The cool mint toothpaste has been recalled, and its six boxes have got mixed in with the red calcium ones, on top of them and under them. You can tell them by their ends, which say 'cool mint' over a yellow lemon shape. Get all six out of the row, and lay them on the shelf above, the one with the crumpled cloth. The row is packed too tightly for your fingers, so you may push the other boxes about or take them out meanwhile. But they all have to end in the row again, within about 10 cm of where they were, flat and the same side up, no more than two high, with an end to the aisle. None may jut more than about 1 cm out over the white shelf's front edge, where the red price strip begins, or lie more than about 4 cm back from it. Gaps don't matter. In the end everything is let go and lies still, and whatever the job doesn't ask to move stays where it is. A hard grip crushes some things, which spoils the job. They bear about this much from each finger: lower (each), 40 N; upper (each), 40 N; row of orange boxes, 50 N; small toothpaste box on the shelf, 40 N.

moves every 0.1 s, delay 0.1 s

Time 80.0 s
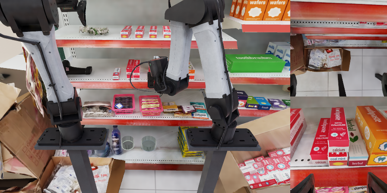C532 R515593444503526596600498497062 L431530423504590544600495502098

R494502535497496500500
R497503542498497500500
R499504534498498500500
R501504523498499500500
R500504511498498500494
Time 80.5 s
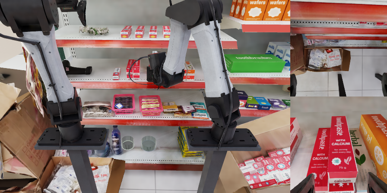C532 R514592459504527596600499496062 L431530423504590544600495502098

R500504505499498500494
R500505502498498500489
R499504501498498500489
R499503502499498500489
R499502502499498501489
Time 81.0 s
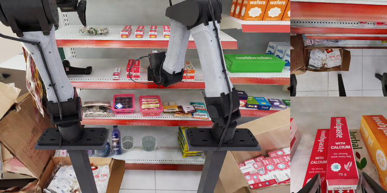C532 R515593460504528596600498496045 L431530423504590544600495502098

R500502501499498500489
R499502500499499500489
R499502500499499500489
R499501500499499500489
R499501499499499500489
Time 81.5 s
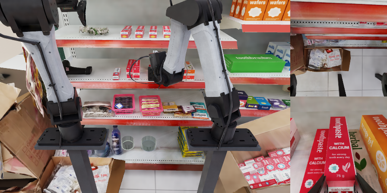C532 R515593460504528596600498496031 L431530423504590544600495502098

R499501499500499500489
R500498492500500500494
R501496484500501500494
R502490482500502500494
R502484481500502501504
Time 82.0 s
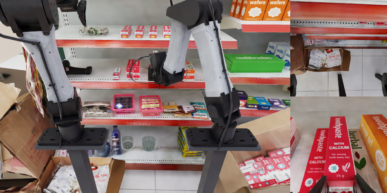C532 R515593459504528596600498497031 L431530423504590544600495502098

R491484487501502501500
R480486492503503502500
R476488496503502503500
R477488499503501503500
R489489501504503503500
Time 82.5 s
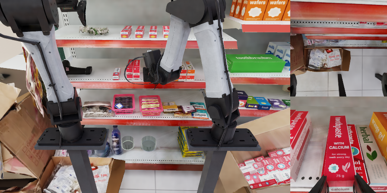C532 R507591455500532595600496502031 L431530423504590544600495502098

R497490502504504503500
R502493501504505503500
R502492501504505503500
R502492501504505503500
R502491501504505503500
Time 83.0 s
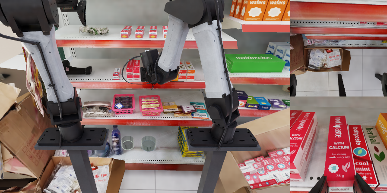C532 R506591455500531595600496502031 L431530423504590544600495502098

R502493501503504502500
R502495501502503501500
R501496501
R500497501
R499498500
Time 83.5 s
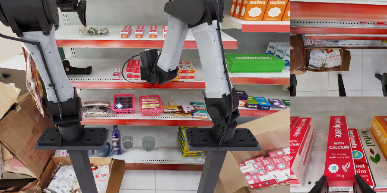C532 R506589455503529596600498498031 L431530423504590544600495502098

hold
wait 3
R499505503
R499510507499499501500
R500514508498500500500
R502515508
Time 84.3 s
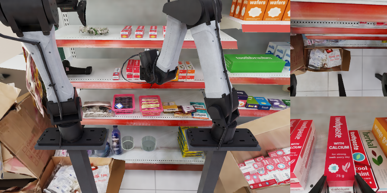C532 R505591456503528596600498497031 L431530423504590544600495502098

R502510507
R502506505
R502505503
R501504503
R502504502
R502505502
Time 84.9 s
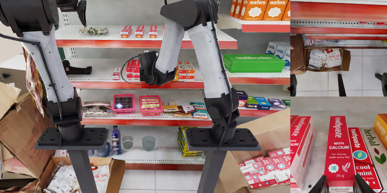C532 R506592458503528596600498497031 L431530423504590544600495502098

R502505502
R500504501
hold
hold
hold
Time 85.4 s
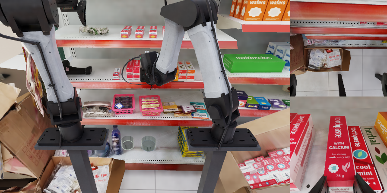C532 R506593458503529596600498498031 L431530423504590544600495502098

hold
R500500500500500500514
R500500500500500500510
R502500491500501500505
R504501482500503501500
R507502470498502500500
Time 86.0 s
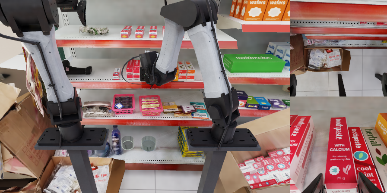C532 R506593458503529596600499498041 L431530423504590544600495502098

R507500460497501500500
R514501463496500501522
R521506470496499501522
R524512481497501499511
R520512488
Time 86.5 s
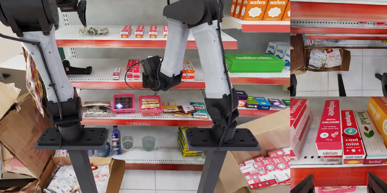C532 R511597445501535594600499499063 L431530423504590544600495502098

R513507494
R510510493497500497500
R506509493497500497500
R506508493498500497500
R506508493498500497500
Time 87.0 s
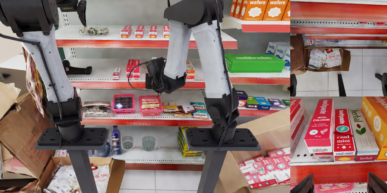C532 R512597445502533594600501498063 L431530423504590544600495502098

R506508493497500497500
R504506495498500497500
R502503497
R501501498
hold
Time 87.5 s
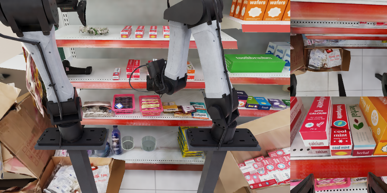C532 R514599444502535594600499498063 L431530423504590544600495502098

hold
hold
R499503509500498499500
R496507518499497499500
R495506531499497499500
R493500541
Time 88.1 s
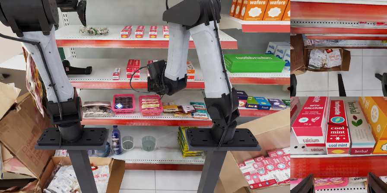C532 R515601448503537593600497498063 L431530423504590544600495502098

R495496536502499502500
R496497526
R496498514501499501494
R495498509501499501494
R495497507501499501489
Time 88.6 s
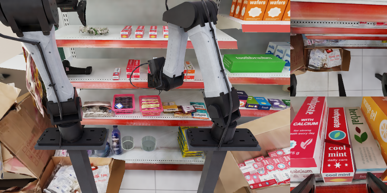C532 R515601456504536593600498497059 L431530423504590544600495502098

R495497507501499501489
R495497506501499501489
R496497506501499501489
R496498504500499501489
R498498503500499501489
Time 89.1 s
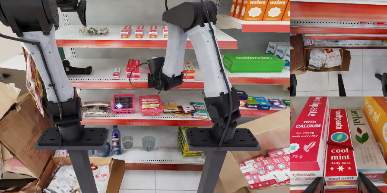C532 R514601457503535594600498497039 L431530423504590544600495502098

R499498503500499501489
R499498502501499501489
R499498501501499501489
R499499500500500500489
R501494494502502500494
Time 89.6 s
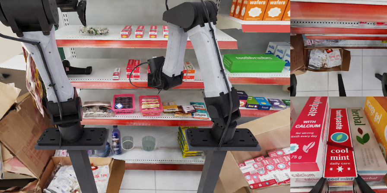C532 R514601458503536593600498498030 L431530423504590544600495502098

R503489488504503501494
R507477472504505502494
R509464456502507502504
R509448444504508504500
R510437440507510507500
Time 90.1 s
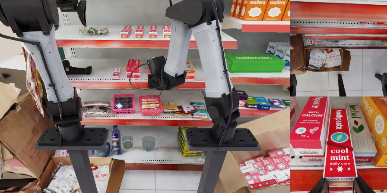C532 R515597448503538592600495498030 L431530423504590544600495502098

R512439436508511508500
R514443434509511510500
R518449438509509510500
R523454441508507509500
R530455452506504506500
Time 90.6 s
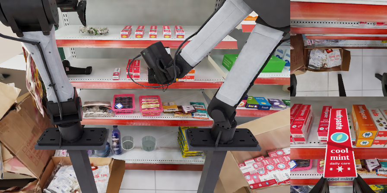C532 R516576417502539592600495500030 L431530423504590544600495502098

R532453461505501503500
R532440480504499503500
R528428493504497503500
R524424505505498504500
R522431510504499502500
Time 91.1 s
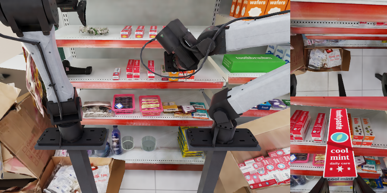C532 R527557407499539592600495503030 L431530423504590544600495502098

R518449509504502501500
R515465507503503502500
R510481503503503501500
R506489501
R504494499
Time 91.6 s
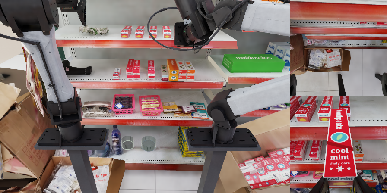C532 R533540411500535594600499500030 L431530423504590544600495502098

R504494499
R504494499
R504494499
R504494499
R504495500
R504496500
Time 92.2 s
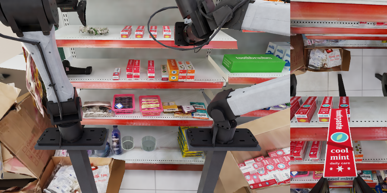C532 R534539411501535594600499500030 L431530423504590544600495502098

R503498500
R502498500
hold
hold
hold
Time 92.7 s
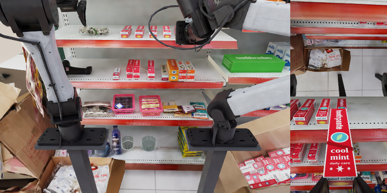C532 R535539411502534594600499498030 L431530423504590544600495502098

hold
R487505506496487497500
R474509513493475494500
R478509525494473495500
R484510532495474497500
R499511541496480498500
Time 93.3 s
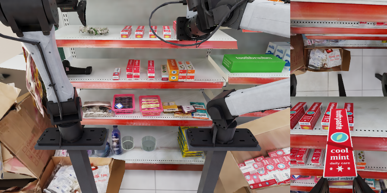C532 R535536418494533594600499507030 L431530423504590544600495502098

R509513545496485499500
R522512556496492500500
R531508565497497501500
R527504570499501502500
R518504569499503502500
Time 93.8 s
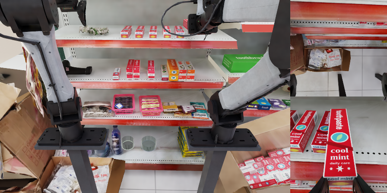C532 R552539446500536593600497501030 L431530423504590544600495502098

R506512550
R501520533500500502500
R499525514
R497528505499498502500
R497529499497498502500
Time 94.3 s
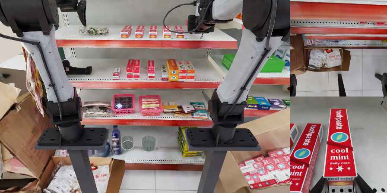C532 R554541461503533594600498498030 L431530423504590544600495502098

R497527498495498502500
R497522498496498502500
R497519498497498502500
R497520498496498502500
R497519498496498502500
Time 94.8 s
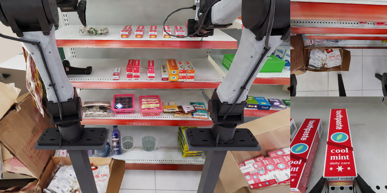C532 R554545461503533594600498498030 L431530423504590544600495502098

R497518499496498502516
R497518498496498502516
R497518498496497502510
R497519498496498502500
R497517498496498502500
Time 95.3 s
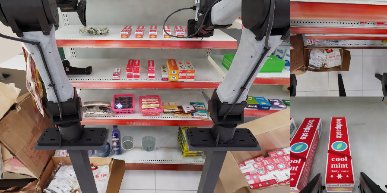C532 R554545460503534594600498498045 L431530423504590544600495502098

R497513499497498502500
R497506499
R498503500
hold
hold
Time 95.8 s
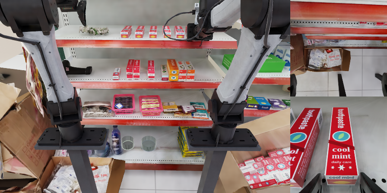C532 R554549460501536593600499499045 L431530423504590544600495502098

hold
hold
R501500491
R501499482
R502493459
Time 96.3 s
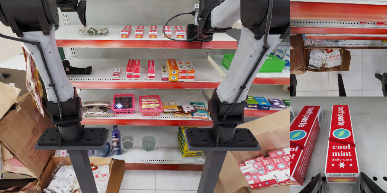C532 R554551458501537593600500499045 L431530423504590544600495502098

R502487441
R501484436502501499540
R499480442504501500540
R499484458504500500523
R498489472503500499506
